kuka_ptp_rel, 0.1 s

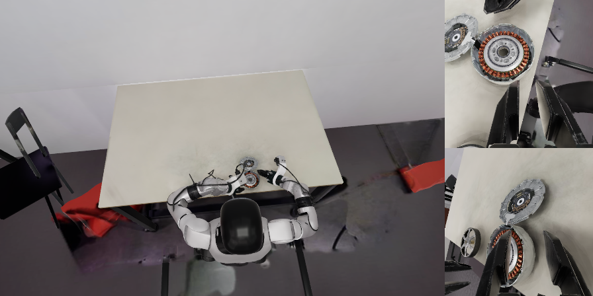R joints -13 -48 5 3 86 49 7, 318 -147 45, 63 61 -49, 17 -72 -67, 38. L joints -53 39 -51 -25 -71 61 7, 235 -44 64, 21 -65 -73, -95 -33 1, 17. Camera -123 45 1114, 48 0 -88, -5 -100 -2

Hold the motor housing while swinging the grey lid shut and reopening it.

R: PTP_REL {A1 -1.47, A2 0.58, A3 0.06, A4 3.35, A5 1.35, A6 1.02, A7 0.41}
R: GRIP(43.7)
L: PTP_REL {A1 -0.21, A2 -1.29, A3 -1.08, A4 1.31, A5 1.79, A6 -1.61, A7 -1.59}
L: GRIP(17.8)
